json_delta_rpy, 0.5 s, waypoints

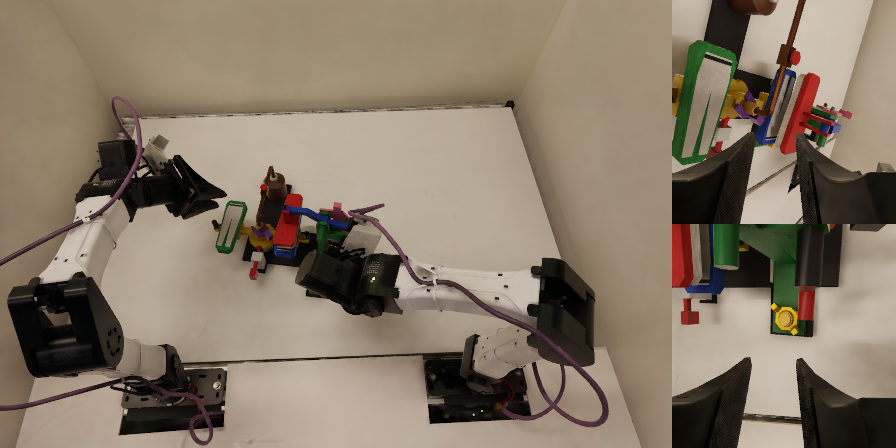R 179 -20 145, 69 16 -71, -13 -93 -34, 35. L 344 216 198, 53 -62 -58, 18 -59 79, 33. Camera -169 -24 945, 51 -1 -86, -4 -100 -1

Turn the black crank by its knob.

{"right": {"position": {"x": 4.1, "y": -17.9, "z": -40.3}, "rotation": {"roll": -5.4, "pitch": -2.1, "yaw": -2.8}, "grip": 0.44}, "left": {"position": {"x": 0.1, "y": 0.0, "z": 0.3}, "rotation": {"roll": 0.0, "pitch": -0.1, "yaw": -0.1}}}
